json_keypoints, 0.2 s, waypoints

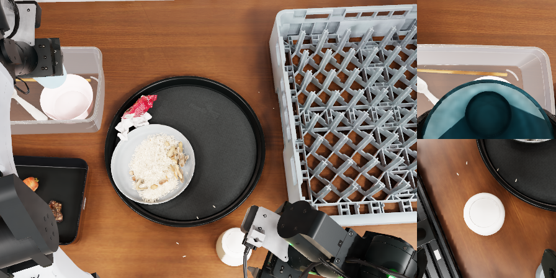R 107 -56 167, 21 49 -85, 91 -42 -2, 90. L 467 363 200, 54 2 -84, 3 -100 0, 75. Camera 24 43 888, 36 -1 -93, -2 -100 0
{"right": {"points": [81.9, -114.1, 268.6, 57.2, -32.7, 167.8, 156.4, -79.0, 165.6]}, "left": {"points": [401.6, 360.6, 300.9, 468.1, 315.2, 200.0, 465.3, 410.3, 200.2]}}

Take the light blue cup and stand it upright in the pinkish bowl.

{"right": {"points": [76.4, -106.6, 246.0, 54.3, -29.2, 141.7, 151.4, -78.5, 141.3]}, "left": {"points": [400.3, 359.9, 270.4, 462.3, 314.8, 167.4, 461.3, 405.6, 167.1]}}
